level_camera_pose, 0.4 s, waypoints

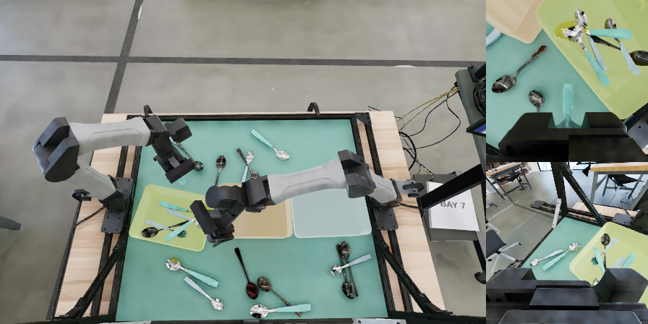R -101 897 160, -63 61 -49, -52 14 84, 46. L -265 948 427, 11 98 -18, -79 -3 -61, 12. Camera 1019, -1 91 42, 100 1 0
R475724290437561451448514584046 L434737357511598482421497439012

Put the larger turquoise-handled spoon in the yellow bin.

R489723282441570461461517590045 L436733358514598485422501437000
